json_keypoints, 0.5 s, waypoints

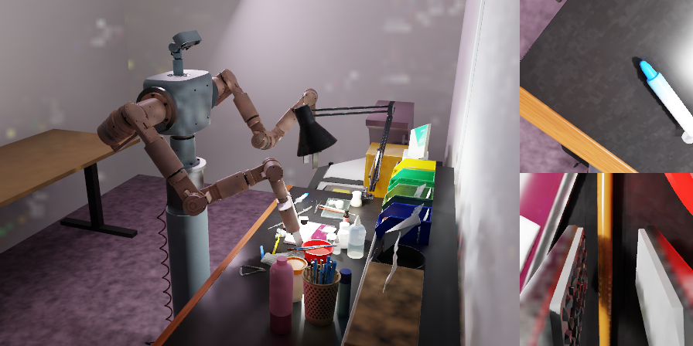R 543 -144 27, 32 12 -94, 37 -93 1, 19. L 435 422 144, 3 2 -100, 67 -74 1, 82. Camera 941 -1678 880, -32 88 -34, 94 34 0
{"right": {"points": [504.7, -158.3, 139.7, 536.1, -126.0, 26.8, 550.3, -162.0, 27.1]}, "left": {"points": [431.2, 419.5, 264.3, 469.3, 384.0, 144.8, 401.3, 460.0, 144.0]}}

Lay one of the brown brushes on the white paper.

{"right": {"points": [508.2, -157.3, 130.2, 539.1, -124.0, 17.4, 553.8, -160.7, 17.5]}, "left": {"points": [430.8, 419.2, 264.2, 469.0, 383.8, 144.7, 400.9, 459.7, 144.0]}}
